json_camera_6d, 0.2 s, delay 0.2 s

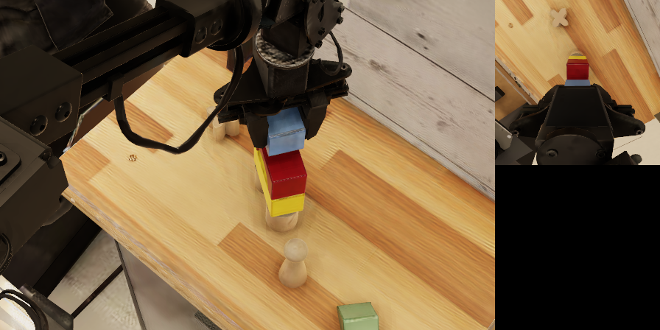R 26 -32 614, 0 50 87, 97 -22 13, 29. Camera 637, 0 -51 -86
{"arm": {"position": [0.026, -0.032, 0.614], "rotation": [-0.253, -0.837, 0.484, 0.967, -0.220, 0.126], "gripper": 0.029}}

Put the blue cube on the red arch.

{"arm": {"position": [0.027, -0.026, 0.622], "rotation": [-0.244, -0.838, 0.489, 0.970, -0.209, 0.126], "gripper": 0.017}}
